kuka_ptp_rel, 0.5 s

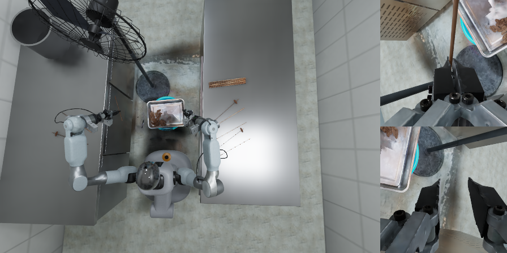R joints -56 -56 39 88 78 25 -62, 480 -195 912, 47 57 -67, 68 25 69, 24. L joints 57 49 -45 -79 -74 -27 76, 466 258 927, 44 -54 -72, -66 34 -67, 2. Camera 238 -254 2109, 11 1 -99, 3 -100 0

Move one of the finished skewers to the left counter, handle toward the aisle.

R: PTP_REL {A1 1.01, A2 -0.61, A3 -1.57, A4 -2.47, A5 -9.87, A6 1.75, A7 -2.89}
R: GRIP(25.1)
L: PTP_REL {A1 -2.00, A2 3.19, A3 4.60, A4 0.40, A5 9.49, A6 0.42, A7 -0.97}
L: GRIP(0.4)
